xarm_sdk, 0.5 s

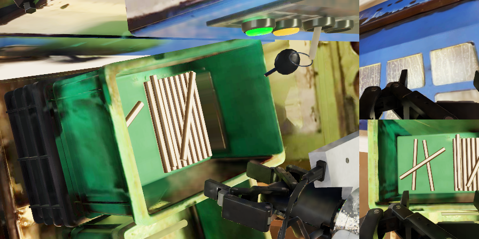R 446 -460 292, 28 24 -93, 49 -87 -8, 87. L 352 264 409, 49 -2 -87, 0 100 -3, 88. Camera 292 91 817, 28 -63 -73, 16 -71 68
right.set_servo_cartesian([446.2, -459.6, 291.8, -175.1, -21.2, 27.6])
right.set_gripper_position(839)
left.set_servo_cartesian([351.8, 264.0, 408.8, -178.1, 29.6, -178.9])
left.set_gripper_position(843)

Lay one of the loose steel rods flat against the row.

right.set_servo_cartesian([473.6, -432.1, 224.4, -173.5, -17.3, 12.7])
right.set_gripper_position(328)
left.set_gripper_position(850)
